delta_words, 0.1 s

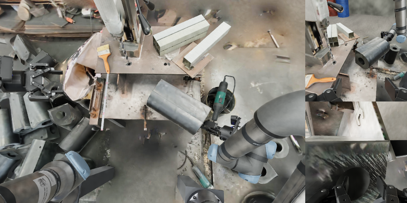R 211 836 138, -79 44 42, 38 90 -22, 56. L -371 527 253, 84 50 19, 22 1 -98, 82. Camera 893, -5 95 31, 100 5 0

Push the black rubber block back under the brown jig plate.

R left 1 down 3 away 3 tipaway 1 open 1 L right 0 tipaway 0 close 1
